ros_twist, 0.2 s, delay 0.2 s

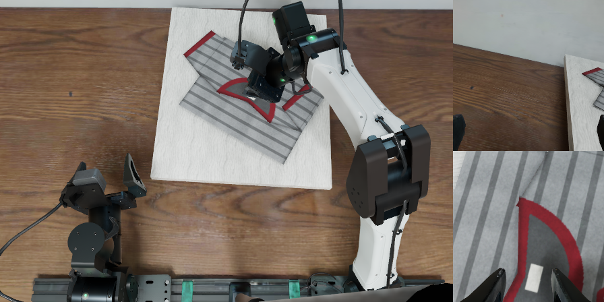R 438 -19 147, 13 52 -84, 94 -33 -5, 34. L 240 270 191, 99 12 -10, 14 -98 17, 92. Camera 23 38 904, 33 -1 -95, 0 -100 1

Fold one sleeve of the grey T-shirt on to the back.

right_twist: {linear: {x: -0.002, y: 0.000, z: -0.002}, angular: {x: 0.02, y: -0.02, z: 0.00}}
right_gripper: {position: 0.034}
left_twist: {linear: {x: 0.000, y: 0.000, z: 0.000}, angular: {x: 0.00, y: 0.00, z: 0.00}}
left_gripper: {position: 0.092}
